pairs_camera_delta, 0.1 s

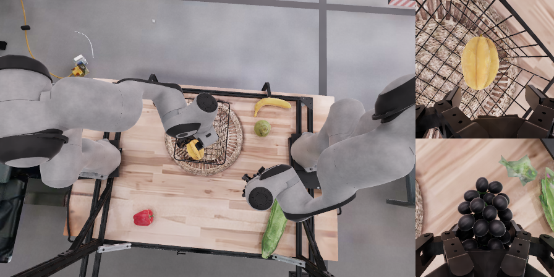R 202 200 1019, 15 7 99, 72 68 -16, 57. L -71 10 1018, -21 36 91, -79 49 -38, 85. Camera 1130, 0 -20 -98

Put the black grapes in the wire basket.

R: position x=-16 y=-54 z=-30 rotation rx=+1.5 ry=-0.3 rz=-0.9 grip=-40 | L: position x=-28 y=-31 z=-13 rotation rx=+1.4 ry=-0.9 rz=-1.2
